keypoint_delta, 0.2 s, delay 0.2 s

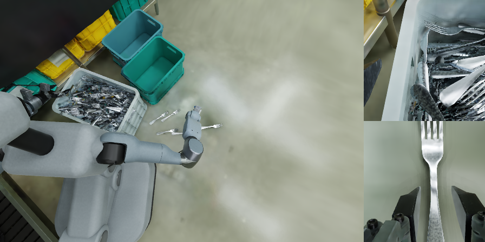R 115 1319 366, 13 96 25, 89 -1 -45, 31. L -796 991 494, 24 60 76, 96 -1 -29, 101. Camera 1365, 0 97 25, 100 0 0

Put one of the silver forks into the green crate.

R498511499503501498495501502
